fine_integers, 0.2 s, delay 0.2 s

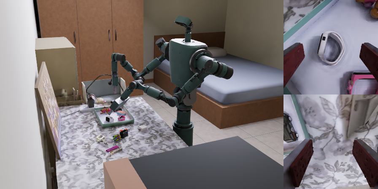R 420 -378 135, 0 -1 -100, -22 -98 1, 43. L 517 -105 77, 42 -44 -79, -73 -68 -1, 60. Camera 949 1675 872, -32 -88 -34, -94 35 0
41998,-37796,13476,31162,-3404,43,4268,51728,-10495,7749,25326,-11024,8660,5953

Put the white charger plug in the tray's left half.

42015,-37800,13491,31162,-3398,47,4298,51169,-10007,10282,25567,-9888,8463,5891
